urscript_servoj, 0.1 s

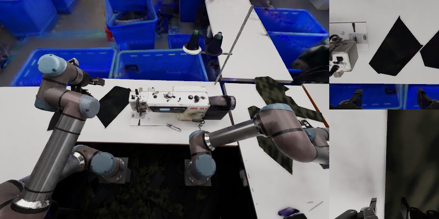R joints 4 -44 76 -121 -65 -71, 298 -991 31, 43 4 -90, 22 97 14, 42. L joints 73 -127 111 -102 -83 -14, 370 338 439, 49 -1 -87, 1 100 -1, 88. Camera -159 -49 1065, 52 0 -86, 2 -100 1
servoj([0.0673, -0.7749, 1.3267, -2.1065, -1.1345, -1.2389]) # right
rq_move(133) # right
servoj([1.2729, -2.2133, 1.9402, -1.7828, -1.4405, -0.2489]) # left
rq_move(0) # left

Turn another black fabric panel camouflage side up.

rq_move(134) # right
